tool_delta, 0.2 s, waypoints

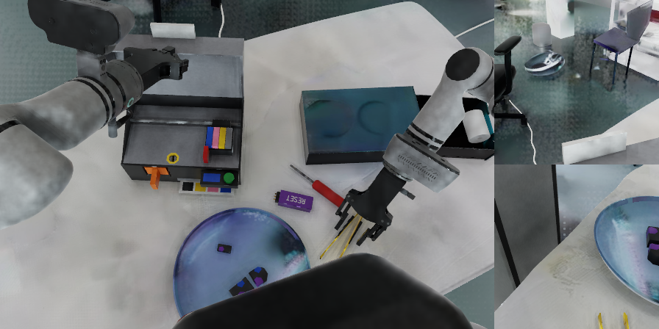R 192 667 178, -44 72 -54, -78 -1 62, 42. L -120 446 394, 25 53 81, 95 0 -30, 0. Camera 725, 0 91 42, 100 0 0

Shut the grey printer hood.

R500500500500499499501 L514491511500501500500
